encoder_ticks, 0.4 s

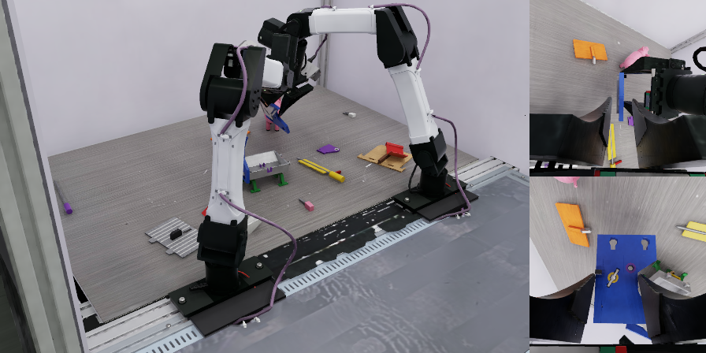R joints 22 115 106 -66 8 101, 419 -120 145, 29 -2 -96, -94 -19 -29, 60. L joints -53 102 77 -2 -35 -51, 375 -61 209, 90 -23 -36, 0 -84 54, 29. Camera -726 720 745, 71 -50 -50, -58 -82 0
2301,3355,3256,1300,2134,3194,60,1448,3211,2927,2029,1645,1468,29

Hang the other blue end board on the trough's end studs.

2301,3355,3258,1300,2135,3193,19,1476,3247,2975,2044,1674,1485,28
